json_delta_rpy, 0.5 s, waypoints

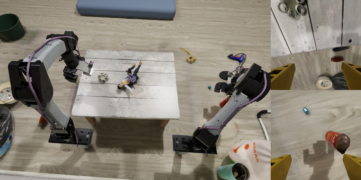R 369 -585 196, 26 -14 -95, -23 -97 8, 87. L 311 314 407, 0 1 -100, -99 12 0, 78. Camera -138 -19 1137, 45 2 -89, 6 -100 1

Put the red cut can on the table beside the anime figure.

{"right": {"position": {"x": -29.5, "y": -74.7, "z": -40.7}, "rotation": {"roll": 3.9, "pitch": -3.5, "yaw": -21.0}, "grip": 0.90}, "left": {"position": {"x": -0.1, "y": -0.1, "z": 0.1}, "rotation": {"roll": 0.0, "pitch": 0.0, "yaw": -0.1}, "grip": 0.84}}
